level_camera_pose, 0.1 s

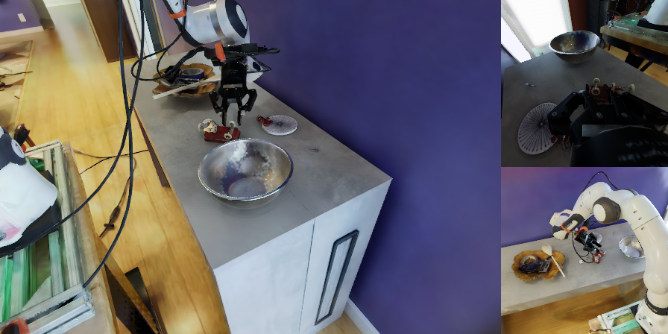R -73 385 657, -5 55 -84, -99 6 10, 38. Camera 439, -4 64 76, 100 6 0
R482596414495555416401506510038

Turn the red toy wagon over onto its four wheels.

R482597414495554416401506509000
